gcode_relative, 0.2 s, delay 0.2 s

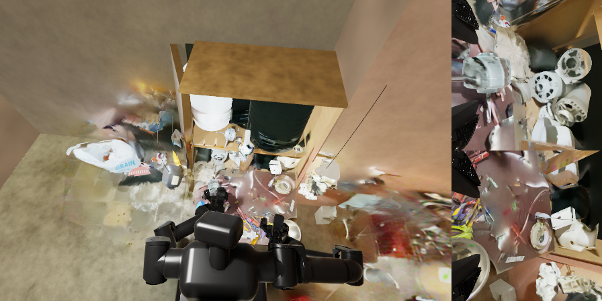R 316 -291 184, 72 -16 -67, -21 -98 1, 82. L 537 75 90, 84 19 -51, 9 -97 -21, 81. Camera -132 -21 1547, 56 2 -83, 4 -100 1

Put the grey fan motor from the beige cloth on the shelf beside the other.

T1 G91 G1 X0.0 Y0.0 Z0.0 A0.0 B0.0 C0.0 S82.4
T2 G91 G1 X3.2 Y1.1 Z-5.0 A0.0 B0.0 C0.0 S80.9
